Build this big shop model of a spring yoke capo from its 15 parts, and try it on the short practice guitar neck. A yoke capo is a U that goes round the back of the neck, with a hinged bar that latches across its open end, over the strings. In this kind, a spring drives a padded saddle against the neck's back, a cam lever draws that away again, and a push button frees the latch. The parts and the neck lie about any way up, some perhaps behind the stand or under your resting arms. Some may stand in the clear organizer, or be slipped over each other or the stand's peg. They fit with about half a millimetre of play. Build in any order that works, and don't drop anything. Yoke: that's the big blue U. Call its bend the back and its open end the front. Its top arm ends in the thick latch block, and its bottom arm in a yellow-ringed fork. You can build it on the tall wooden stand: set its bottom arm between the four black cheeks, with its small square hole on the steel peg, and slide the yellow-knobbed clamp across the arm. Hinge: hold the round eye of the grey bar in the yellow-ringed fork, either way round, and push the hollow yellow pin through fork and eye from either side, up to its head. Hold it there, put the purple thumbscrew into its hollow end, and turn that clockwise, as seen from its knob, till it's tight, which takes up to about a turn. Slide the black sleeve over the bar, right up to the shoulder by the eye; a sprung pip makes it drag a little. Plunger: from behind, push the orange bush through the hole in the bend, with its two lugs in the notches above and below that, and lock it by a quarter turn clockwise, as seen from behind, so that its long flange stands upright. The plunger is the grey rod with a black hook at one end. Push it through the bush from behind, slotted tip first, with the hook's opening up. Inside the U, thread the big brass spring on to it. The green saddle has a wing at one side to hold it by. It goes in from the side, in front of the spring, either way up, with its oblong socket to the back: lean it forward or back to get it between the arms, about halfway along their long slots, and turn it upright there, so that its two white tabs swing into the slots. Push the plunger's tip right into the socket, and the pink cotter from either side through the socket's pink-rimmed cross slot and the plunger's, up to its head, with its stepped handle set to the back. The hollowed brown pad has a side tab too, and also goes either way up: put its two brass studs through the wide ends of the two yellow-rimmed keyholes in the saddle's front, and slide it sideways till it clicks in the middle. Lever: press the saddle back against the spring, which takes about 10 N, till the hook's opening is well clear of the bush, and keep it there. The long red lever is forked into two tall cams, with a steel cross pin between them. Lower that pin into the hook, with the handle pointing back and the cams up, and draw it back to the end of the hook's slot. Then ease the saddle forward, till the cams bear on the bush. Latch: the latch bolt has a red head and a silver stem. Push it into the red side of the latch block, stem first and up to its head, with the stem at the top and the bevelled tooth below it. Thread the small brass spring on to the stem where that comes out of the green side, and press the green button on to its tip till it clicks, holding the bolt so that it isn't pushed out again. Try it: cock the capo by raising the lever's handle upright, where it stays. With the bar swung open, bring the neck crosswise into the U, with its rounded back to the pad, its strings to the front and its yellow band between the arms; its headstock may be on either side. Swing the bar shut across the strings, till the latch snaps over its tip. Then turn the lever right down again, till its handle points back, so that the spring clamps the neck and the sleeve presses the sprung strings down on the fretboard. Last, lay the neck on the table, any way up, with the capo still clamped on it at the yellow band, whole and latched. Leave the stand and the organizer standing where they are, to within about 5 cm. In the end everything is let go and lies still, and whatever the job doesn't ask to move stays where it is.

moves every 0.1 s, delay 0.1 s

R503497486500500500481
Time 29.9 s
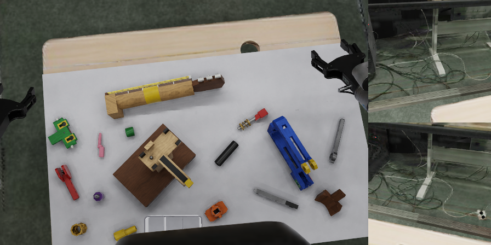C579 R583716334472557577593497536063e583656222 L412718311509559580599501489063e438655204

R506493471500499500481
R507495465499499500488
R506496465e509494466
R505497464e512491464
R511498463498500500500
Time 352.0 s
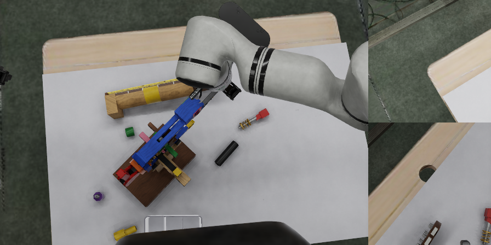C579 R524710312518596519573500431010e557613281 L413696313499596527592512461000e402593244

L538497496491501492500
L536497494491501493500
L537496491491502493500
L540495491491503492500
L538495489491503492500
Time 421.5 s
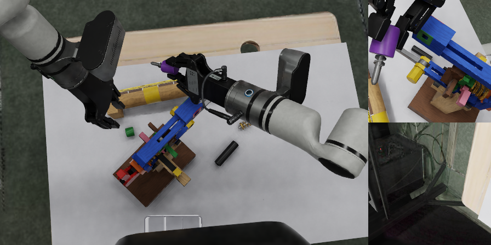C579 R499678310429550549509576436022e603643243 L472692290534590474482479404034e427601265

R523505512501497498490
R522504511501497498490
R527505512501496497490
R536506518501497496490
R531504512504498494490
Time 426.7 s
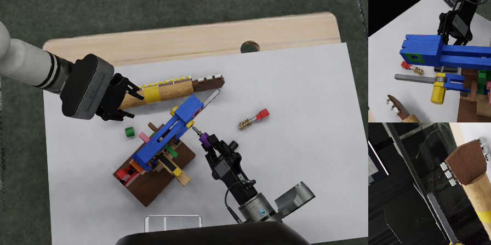C579 R516714282446512583466587465022e575654201 L480701298556583496452529417034e416612255

L507510507511507491500
L504507503506503495500
L503506503505503496500
L504505506508506494500
L504507503506505494500
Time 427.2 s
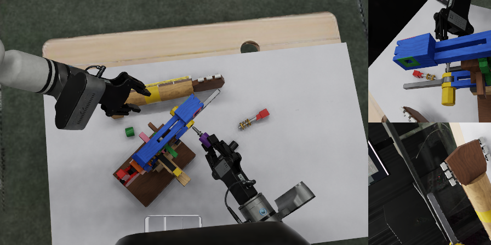C579 R516714282446512583466587465022e575654201 L483704301566575502447548431034e417620252

L503504501503502497500
L503503501503501497500
L502504503505503497500
L502505502504503497500
L504504503504503496500
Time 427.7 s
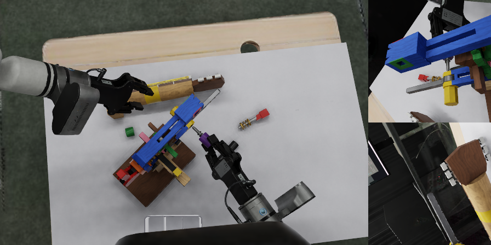C579 R516714282446512583466587465022e575654201 L484707302571571504446558439034e420624252

L504503503504503496500
L503501501502501498500
hold
hold
L496501501
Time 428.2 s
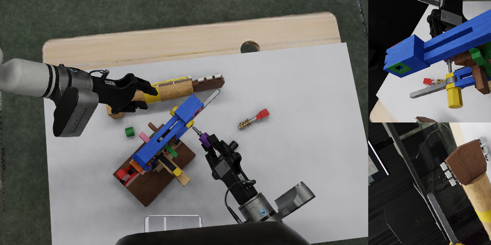C579 R516714282446512583466587465022e575654201 L486707303574567505446563443034e423626252

L497501501
L498501501
hold
hold
hold
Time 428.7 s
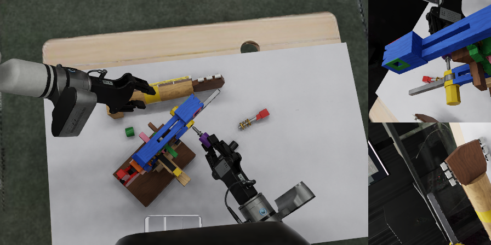C579 R516714282446512583466587465022e575654201 L485708303573568506447562443034e423627252

hold
L513503492
L523506486500501499500
L520508485
L513507490500500499500
L512507494
L511509496
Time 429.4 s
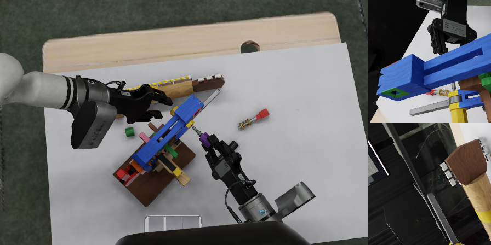C579 R516714282446512583466587465022e575654201 L494710298575566505447564444034e422629249

L511508496
L507506497
L505506498
L504506499e505507497
L504506500
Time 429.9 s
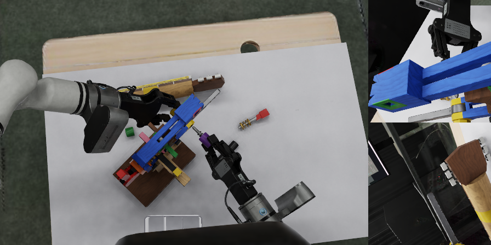C579 R516714282446512583466587465022e575654201 L499713297575566505447564444034e424632249

L504505499
L504505499
L504504500
L503502501
hold
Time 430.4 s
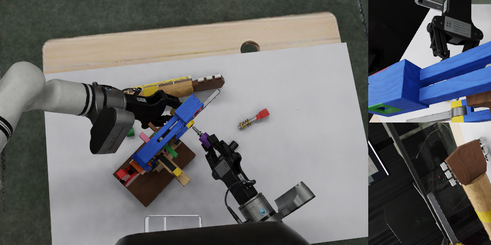C579 R516714282446512583466587465022e575654201 L501715297575566505448564443034e427634249

hold
hold
hold
L499501500501500500466
L499500500501500500466
L500500499500500500481
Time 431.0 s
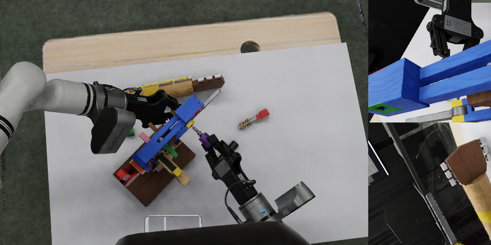C579 R516714282446512583466587465022e575654201 L501715297575566505447564444021e427634249

L499500500500500500481
L499500500500500500481
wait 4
R498501500499500500490
R496502499498500500490
R496502499
R497502499
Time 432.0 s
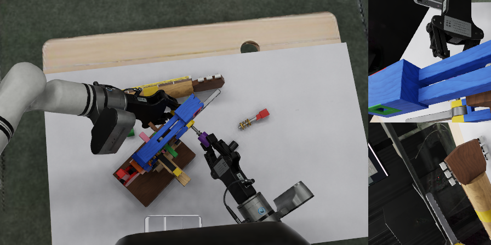C579 R515714283446513583466587464022e575654200 L501715297575566505447564445021e427634249

R497501500
R497501501e505501505
R496500501e506501506
R498501502
R498501501
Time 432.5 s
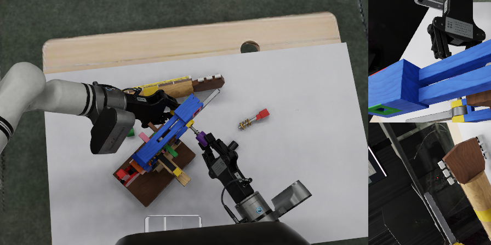C579 R514714283446513583466587464022e576654201 L501715297575566505447564444020e427634249

hold
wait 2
R498500501
R496500502
R496499502
R496499502
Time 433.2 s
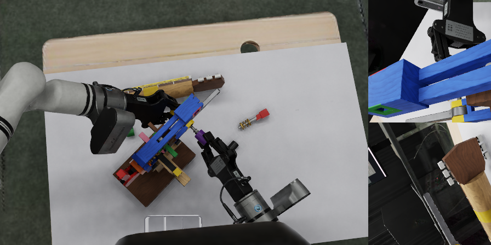C579 R514715284446514583466587464022e576654202 L501715297575566505447564444020e427634249

R496499502
R495499502
R495499502e504501506
R495499502e505502507
R497499502
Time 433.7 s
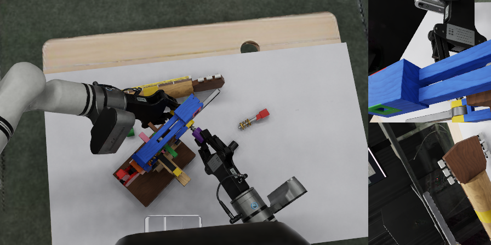C579 R512715285446514583466587464022e576655203 L501715297575566505447564444020e427634249

R497499501
R497499501
R497499501
R497499500
R498499500
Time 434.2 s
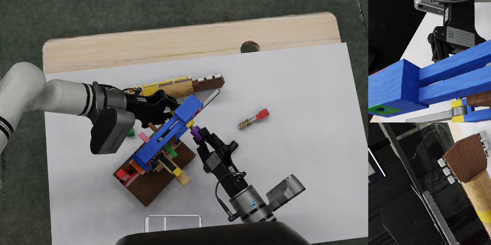C579 R512715286446514583466587463022e577655204 L501715297575566505447564444020e427634249

R498499500
R498499500
R498499499
R498499499
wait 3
R499500500494500506490
R499500500488500511490
R499500499487500512490
R499500499487500512490
R499499499487499512490
R499499499487499513490
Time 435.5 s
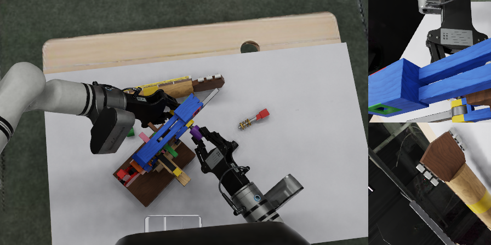C579 R511715286443520580450568447022e582654203 L501715298575566506447564444020e427634249

R499499499487499512490
R499499499487499512490
R499499499487499512490
R498499499488500512490
R498499499488500513490
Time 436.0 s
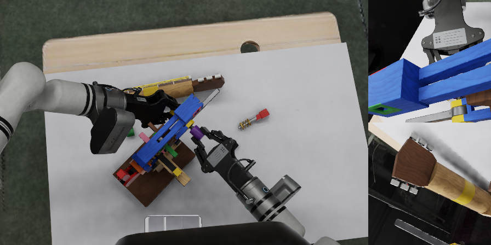C579 R511715286438525574436539433022e590652206 L501715297575566505447564444020e427634249

R498499499487499513490e516497518
R498499499487499512490e516497519
R498499499487499512490
R498499499487499512490
R498498499487499512490
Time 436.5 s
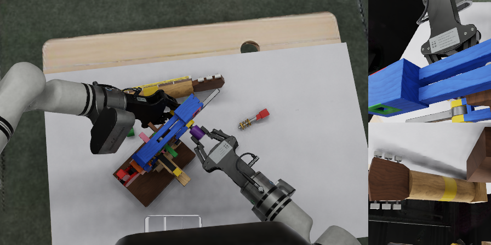C579 R511715286432527568430505428022e597651214 L501715297575566505447564444020e427634249

R498498499488499513490
R498498499488499513490
R498498499488499512490
R498498499488499512490
R498498499488499513490e500500509
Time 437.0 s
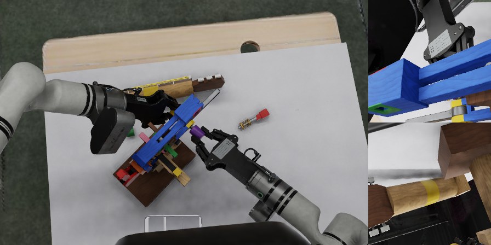C579 R511715286426526561433471432022e600650223 L501715297575566505447564444020e427634249

R498498500488499513490e498500507
R498498500488499512490
R498497500488499512490
R498497500488499512490
R498497500488499513490
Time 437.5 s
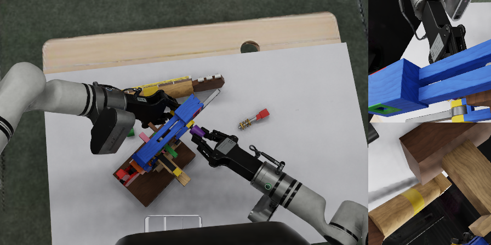C579 R510715286420522555444440443022e599650228 L501715297575566505447564444020e427634249

R498497500487500513490e489505502
R497497500487500513490e488506499
R498498499488500513490
R498497500488500513490
R498497500494500507490
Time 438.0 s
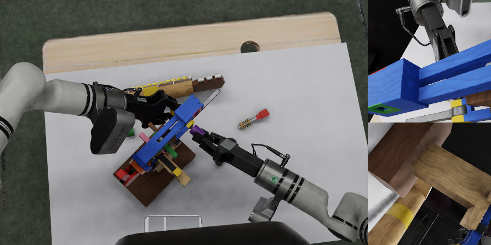C579 R510715285415516551462416462022e594652231 L501715297575566505447564444020e427634249

R497497500
R498498500
R498498500
R499498500
R499498500
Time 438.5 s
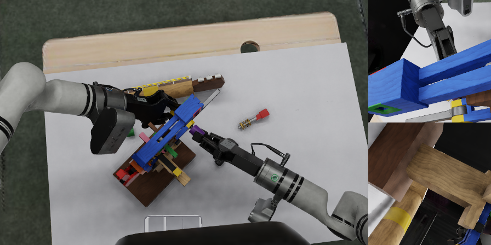C579 R510715286415514550464414464022e591653232 L501715297575566505447564444020e427634249

R499498500
R499498500
R499498500
R499498500
R499498500500499501514
R499498500500499501514
R499498500500500500511
R501501501
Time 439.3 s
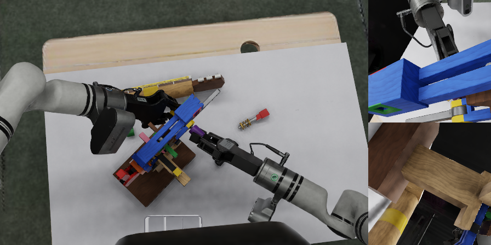C579 R509714285414513549466413463033e591653232 L501715297575566505447564444020e427634249

R503502502
R503502502
R503502502
R503502502
R503502502
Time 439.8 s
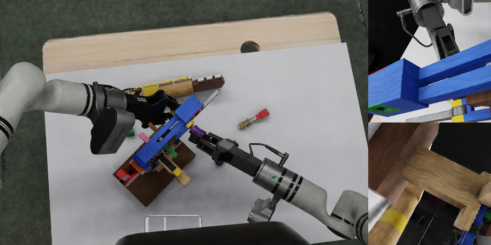C579 R509714285414513549466413463035e592652232 L501715297575566505447564444020e427634249

R503502502506501494500
R503502502512501489500
R504502502512501488500
R504502502512501487500
R504502502512501487500
R503502501512501487500e506499480
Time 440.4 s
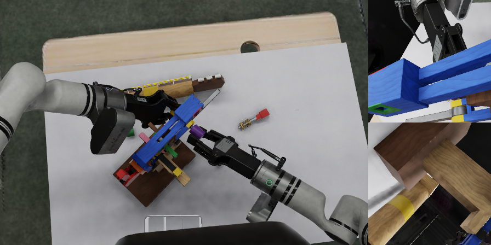C579 R509714285417519553450432446035e597651228 L501715297575566505447564444020e427634249

R503502501513501487500e503500478
R503503500513501487500
R503504501512501487500
R503503501512501487500
R503503501512501487500
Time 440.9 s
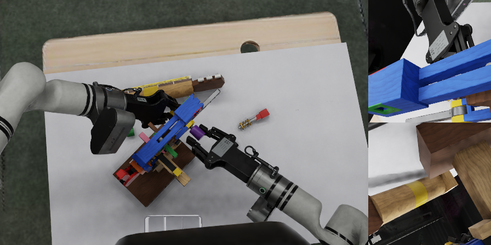C579 R509714285422524558437462432035e598651219 L501715297575566505447564444020e427634249

R504504501511501487500
R504505501511501487500
R505505501512501487500
R504505500512502487500
R504504501512502487500
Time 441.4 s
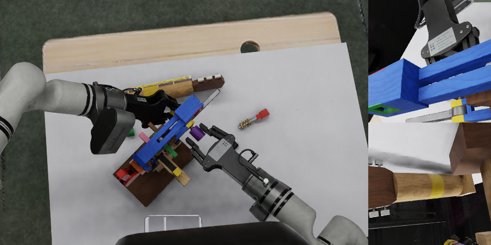C579 R509714286428526565432496427035e595651211 L501715297575566505447564444020e427634249

R503504501511501488500
R504504501512501487500
R504505500512501487500
R504505500512502488500
R504504501512502487500
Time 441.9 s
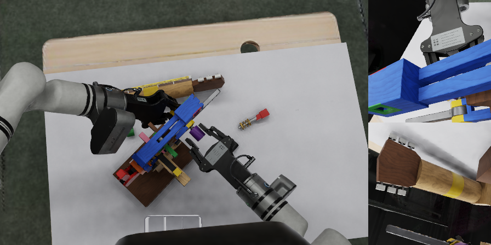C579 R509714286434525571435530430035e588652203 L501715297575566505447564444020e427634249

R503503501511501487500
R504503501512501488500
R504504500512501488500
R503504500512501487500
R503503501512501487500
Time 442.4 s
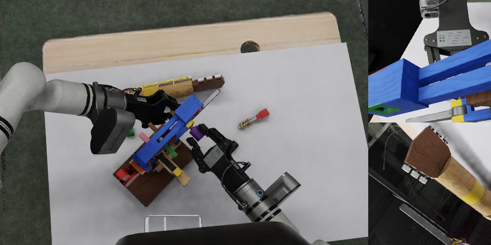C579 R510714286440521577446561442035e580653200 L501715297575566505447564444020e427634249

R504504501512502488500
R503503501512502488500
R502502500512501488500e497504512
R503502501512501488500
R505504502506501493500
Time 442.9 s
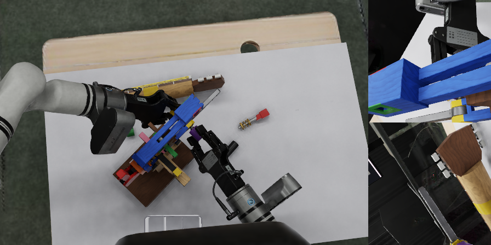C579 R509714286445514582463584461035e575654202 L501715297575566505447564444020e427634249

R505503503
R504504501
R505505500
R505505500
R505505500
R504504500
R504504500
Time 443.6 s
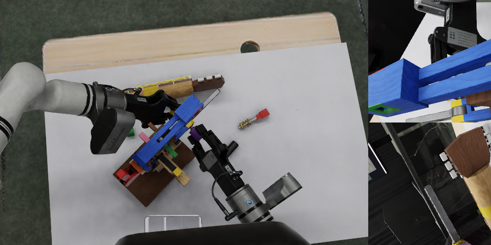C579 R510714286445513583466587464035e575655205 L501715297575566505447564444020e427634249

R503503500
R503504500
R503504500
R503503500
R502502500
